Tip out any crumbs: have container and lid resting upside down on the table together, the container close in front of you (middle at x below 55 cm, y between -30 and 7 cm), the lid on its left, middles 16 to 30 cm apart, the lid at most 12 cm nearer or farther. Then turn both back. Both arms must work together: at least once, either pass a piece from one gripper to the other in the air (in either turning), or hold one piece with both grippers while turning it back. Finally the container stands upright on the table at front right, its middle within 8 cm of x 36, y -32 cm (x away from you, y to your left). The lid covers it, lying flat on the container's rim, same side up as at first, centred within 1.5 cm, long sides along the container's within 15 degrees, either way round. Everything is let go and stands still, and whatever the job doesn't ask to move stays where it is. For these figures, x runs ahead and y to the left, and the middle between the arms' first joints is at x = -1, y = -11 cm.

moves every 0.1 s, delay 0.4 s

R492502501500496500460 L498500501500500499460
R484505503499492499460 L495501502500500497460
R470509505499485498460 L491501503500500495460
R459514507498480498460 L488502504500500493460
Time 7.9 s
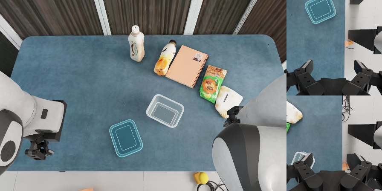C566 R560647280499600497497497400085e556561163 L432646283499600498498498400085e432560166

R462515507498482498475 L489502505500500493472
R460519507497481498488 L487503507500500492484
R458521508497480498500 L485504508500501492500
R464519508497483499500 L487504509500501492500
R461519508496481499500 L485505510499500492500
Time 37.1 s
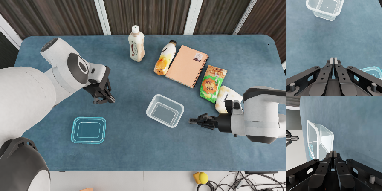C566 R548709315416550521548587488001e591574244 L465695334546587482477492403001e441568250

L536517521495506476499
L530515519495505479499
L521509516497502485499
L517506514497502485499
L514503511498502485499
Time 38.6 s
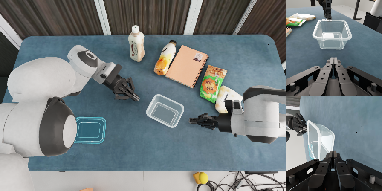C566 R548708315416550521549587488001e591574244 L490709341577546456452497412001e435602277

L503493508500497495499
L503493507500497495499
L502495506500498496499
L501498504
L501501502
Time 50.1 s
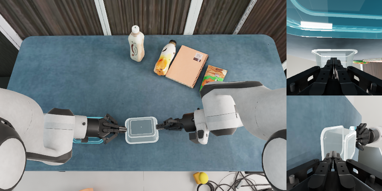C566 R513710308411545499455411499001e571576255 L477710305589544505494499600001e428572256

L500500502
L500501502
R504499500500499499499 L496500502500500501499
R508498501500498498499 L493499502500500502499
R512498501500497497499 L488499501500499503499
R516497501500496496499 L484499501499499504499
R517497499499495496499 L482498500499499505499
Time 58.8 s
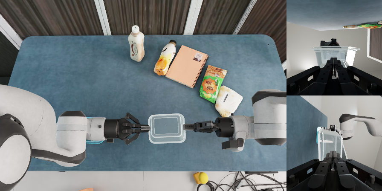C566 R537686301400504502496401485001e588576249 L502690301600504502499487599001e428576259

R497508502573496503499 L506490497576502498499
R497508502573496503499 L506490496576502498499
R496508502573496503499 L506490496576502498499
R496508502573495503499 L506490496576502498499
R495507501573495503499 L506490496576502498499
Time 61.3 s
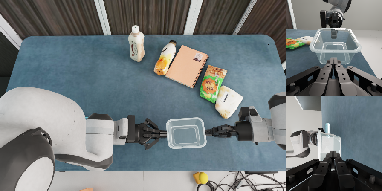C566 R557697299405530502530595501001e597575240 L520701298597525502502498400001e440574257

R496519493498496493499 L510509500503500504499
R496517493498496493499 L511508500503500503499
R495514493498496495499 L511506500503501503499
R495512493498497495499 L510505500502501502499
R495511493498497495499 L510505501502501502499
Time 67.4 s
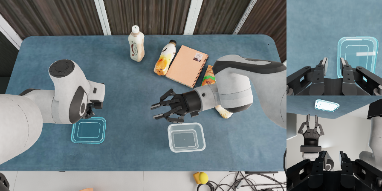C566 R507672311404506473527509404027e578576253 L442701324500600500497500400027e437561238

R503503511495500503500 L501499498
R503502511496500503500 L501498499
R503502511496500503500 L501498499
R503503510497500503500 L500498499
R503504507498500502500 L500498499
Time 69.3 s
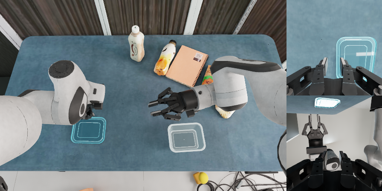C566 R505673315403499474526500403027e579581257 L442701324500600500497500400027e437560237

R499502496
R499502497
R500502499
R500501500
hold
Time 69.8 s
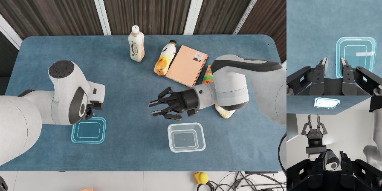C566 R505673315404500474526501404027e579580257 L442701323500600500497500400027e437560237

hold
L502512498
L504521495
L505527494
L504531497
L503532500
L502528503
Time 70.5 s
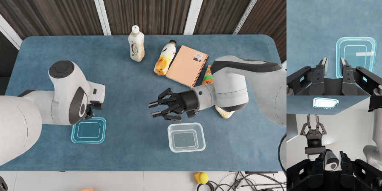C566 R505673314404500474526500404027e579580257 L442701323500600500497500400027e437560238

L501524505
L501520506
L501517507
L501515507
L501514507
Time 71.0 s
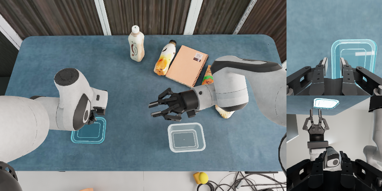C566 R505673314403500474526500403027e579580257 L443708320499600499496499400027e438562241

L501514507
L501514507
L501513507
L502513508
L502513508
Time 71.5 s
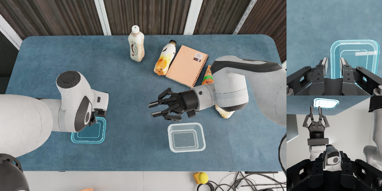C566 R505673314403500474526500403027e579580257 L443711320499600499496499400027e438563243

L502513508
L501513508
L501513508
L501512508
L501512508
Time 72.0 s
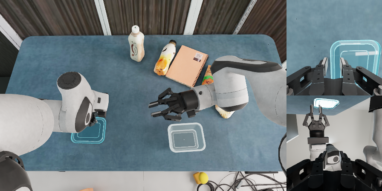C566 R505673314403500474526500403027e579580257 L443712320499600499496499400027e438564244

L501511508
L502510508
L502510508
L502510508
L501509507
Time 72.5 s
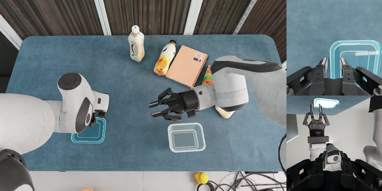C566 R505673314403500474526500403027e579580257 L443713320499600499496499400027e438564245

L501507506
L501504504
L501503503
L501503501
L501503500
L501503499
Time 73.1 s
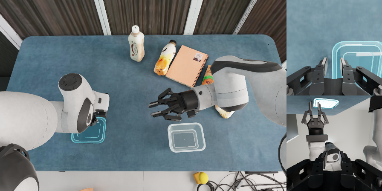C566 R505673314403500474526500403027e579580257 L443715321500600500497500400027e439566247

L501502499
L501501499
L501501499499500500473
L501501499499500500473
L501501499499500500474
L500501497499500500488
L500501497
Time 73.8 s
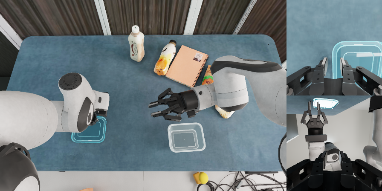C566 R505673314403500474526500403027e579580257 L443715322500600500498500400027e439566247

L500501497
L500501497
L500501497
L500501497
L500501497
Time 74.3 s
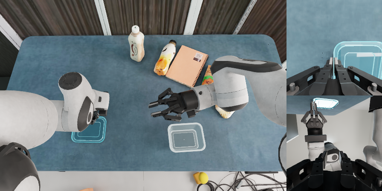C566 R505673314403500474526500403027e579580257 L443715322500600501498501400002e439566247

L500501497
L500501497
L500501497
L500501497
L500501497
L500501497
L500501497
L500501497
L500501497
L500494497
L501487497
L502474496499500496497
L504461496499500492497
L506448496500501484497
L506438496502501479497
L506434495502501475497
L507434493503501475497
L512438492503502474497
L516441492503502474497
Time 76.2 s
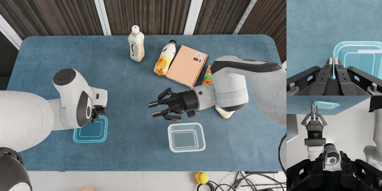C566 R505673314403500474526500403027e579580257 L446710322510599498500498400002e437564244

L522446491503502474497
L524448491502501474497
L527452491502501474497
L529454490503501474497
L531457490503501474497
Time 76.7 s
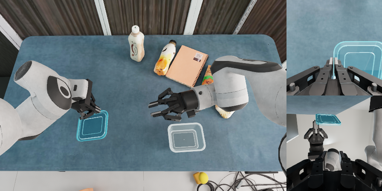C566 R505673314403500474526500403027e579580257 L451692321544590499500499400002e432558233

L532460489503501474497
L534463488503501474497
L535467489503500474497
L536473488502500474497
L537479488502500474497
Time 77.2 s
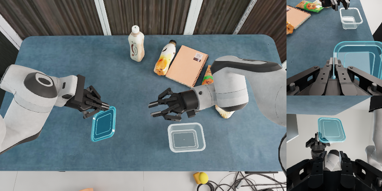C566 R505673314403500474526500403027e579580257 L463679319572569500501498400002e430557230

L535486489502501475497
L532490490502501478497
L528493492501501482497
L518494493501501488497
L514492495502501488497
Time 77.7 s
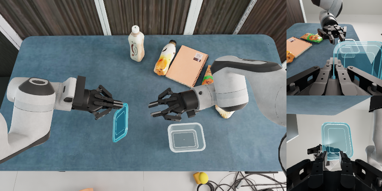C566 R505673314403500474526500403027e579580257 L478668317592540502502499400002e429558232

L512490496502501488497
L511490497502501487497
L510492498502501488497
L508493499502501490497
L508494499502501491497
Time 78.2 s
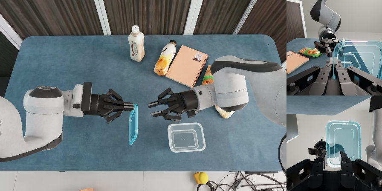C566 R505673314403500474526500403027e579580257 L487668315598521502502498400002e429561239

L508493499502501490497
L508492499502501490497
L505493499502501492497
L502494499502501495497
L500493499502501497497
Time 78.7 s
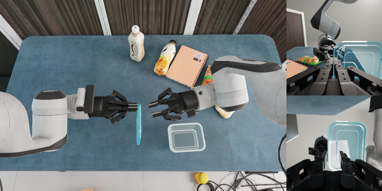C566 R505673314403500474526500403027e579580257 L491667315600508502503498400002e428564244

L499492499502501498497
L499491498
L499491498
L500493497
L500495497
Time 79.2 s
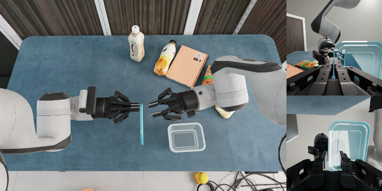C566 R505673314403500474526500403027e579580257 L493668315600501503503498400002e427566248

L500497497
L500497497
L499498498
L499498498
R494499500 L499498498
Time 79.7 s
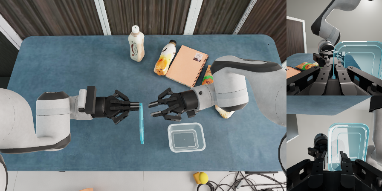C566 R505673314403500474526500403027e579580257 L493666315600499502502499400002e427566248

R489498500 L499498497
R489498500 L499499497
R488498499499500499500 L499500497
R489499499 L499501497
R490499499 L499502496
R490499499 L499502497
R493499499 L499501498
R494498499
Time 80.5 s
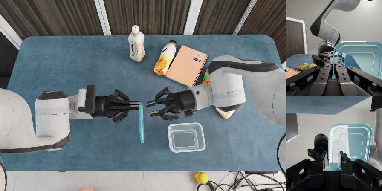C566 R502673314403500474526500403027e578580257 L493665315600499502502500400002e427566247

R495498499
R495498500
R494499500
R494499499
R495499499
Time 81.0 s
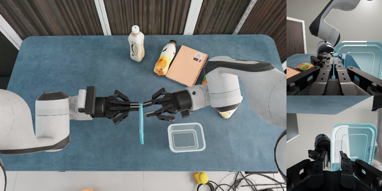C566 R499673314403500475525500403027e577580257 L493665315600499502502500400002e427566247

R495499499
R496498499
R497498500
R498498500
R498498499
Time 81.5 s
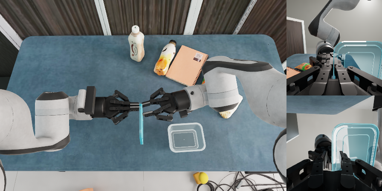C566 R497673314403500475525500403027e577579257 L493665314600500502502500400002e427566247

R498498499
R498498499
R498498499
R499498499
R499498499
R499498499
R499498499
R499498499499499500473 L502501500
R499499499499499500473 L502501500
R499499499500499500476 L502501499
R499498499500499501489 L504501499
R499498499500499501489 L504501499
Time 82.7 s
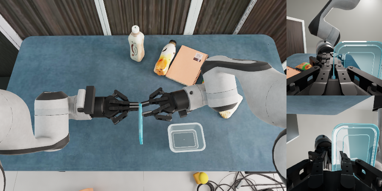C566 R497673314403501475525499403025e576579257 L493665315600500502502500400002e427566247

R499498499500499501489 L504501499
R499498499 L504501499
R499498499 L504501499
R499498499 L504501499
R499498499 L504501499
R499498499 L504501499
R499498499 L504501499
R499498499 L504501499
R499498499 L504501499
R499498499 L504501499
R499498499 L504501499
R499498499 L504501499
R499498499 L504501499
R499498499 L504501499500500500525
R499498499 L504501499500500500525
R499498499 L504501499500500500524
R500499502 L504501498500500500513
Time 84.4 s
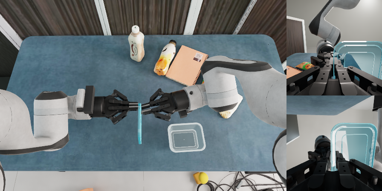C566 R497673314403501475525499403011e576579257 L492665315600501502502500400003e427566247

R503500505 L505501496
R505500506 L503501497
R505500506 L502501498
R505500506 L501501498
R505500506 L501501498
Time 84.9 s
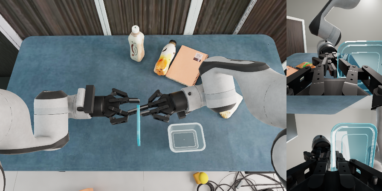C566 R495672313404500473527499404011e575579257 L492665315600501502502500400027e427566247

R505500506 L501501498
R505500506 L501501498
R505500506 L501501498
R505500506 L490499498
R505500506 L478497497
R507500506 L466495497
R509500506 L456493496
R513501503500500496490 L450489497
R516502499500500492490 L448486499
R521503496500499484490 L448485500
R525504494501498477490 L450484500
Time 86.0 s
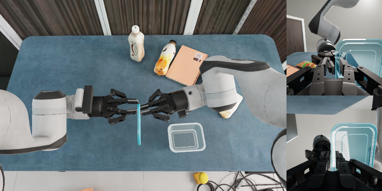C566 R496672314404501474526499404011e575578257 L490666315600502501501500400027e426565246

R530505490501497472490 L455485501
R533505487501497470490 L460486502
R534507483501497469490 L467488503
R535509482501498469490 L472490502
R535512482501498469490 L480492502
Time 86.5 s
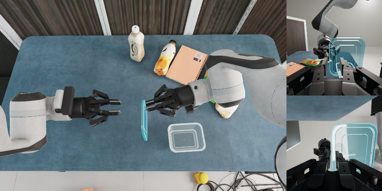C566 R502671317404513475525496403011e574575253 L474664313600502502502500400027e422565245

R536514482501498470490 L485493502
R536516482500498470490 L488493502
R537518483500498470490 L489494501
R536521484500497470490 L489494501
R535523484501497470490 L489495502
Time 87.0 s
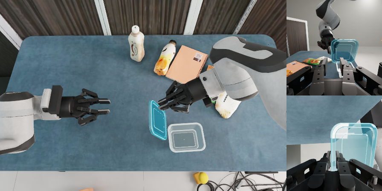C566 R514671317415546475523490403011e568565241 L466662314600502503503500400027e419565244

R533526485501497470490 L492497502
R531530485501498471490 L495499501
R527534485500498471490
R523535486500497473490 L502502500
R517529487500497479490 L502502500
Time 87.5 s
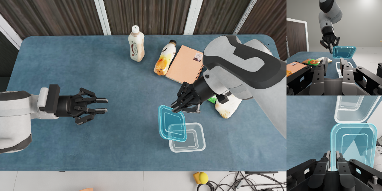C566 R527674315437573475519483403011e563560233 L464660314600501502502500400027e419565243

R513527488500497480490 L502502500
R512525490500497481490 L502502500
R512524490500497481490 L502502500
R509520491500497486490 L502502500
R507519492500497487490 L502502500
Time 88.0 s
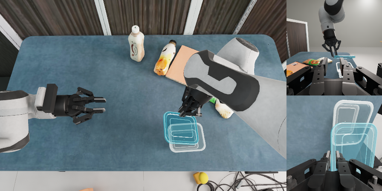C566 R534683314463590475513479403011e560558231 L463660314600501502502500400027e418565243

R508519492500497485490 L502502500
R509520493500497483490 L502501500
R506519493500497486490
R504520494499497486490
R505520494499497486490
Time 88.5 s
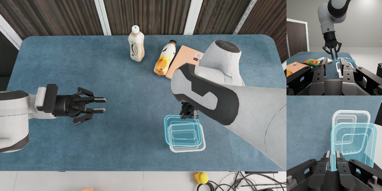C566 R536687313480595476509477403011e558558231 L463660314600501502502500400027e418565243

R506519495499497489490
R505519496499497494490
R505518496499497497490
R506518497498497498490
R506517497498497498490
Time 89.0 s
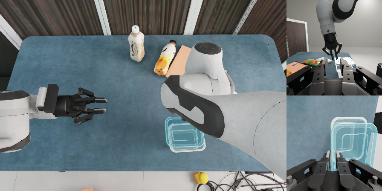C566 R537688312497597477505477403011e556558231 L463660314600501501501499400027e418565244

R505517497498497498490
R503516497499497498490
R501512499
R500506500
hold
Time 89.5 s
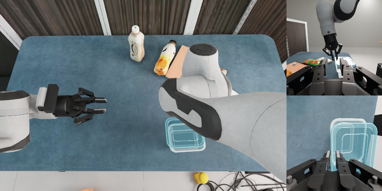C566 R538690312500597477505477403011e556559231 L463660314600501501501499400027e418565244

R500496501
R500495501
R501495501
R501495501
R501495501
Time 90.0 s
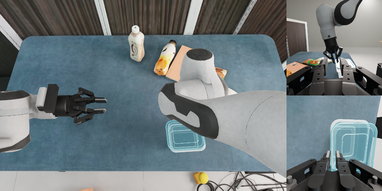C566 R538694311502597476507475403011e556560234 L463660314600501501501499400027e418565244

R501495500
R500496499
R500496499
R500497498
R501498497
R501500497
R501500497
